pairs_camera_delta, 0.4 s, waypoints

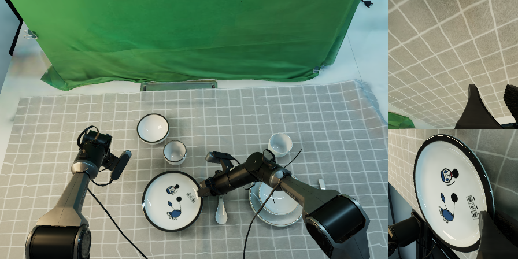R 27 193 925, -68 44 59, 70 15 69, 9. L -304 97 925, -31 28 91, -45 80 -40, 35. Camera 971, -2 -44 -90

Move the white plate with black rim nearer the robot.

R: position x=+3 y=+17 z=+20 rotation rx=-0.8 ry=+0.6 rz=-1.6 grip=-9 | L: position x=+0 y=+0 z=+0 rotation rx=+0.1 ry=+0.0 rz=+0.0 grip=+1
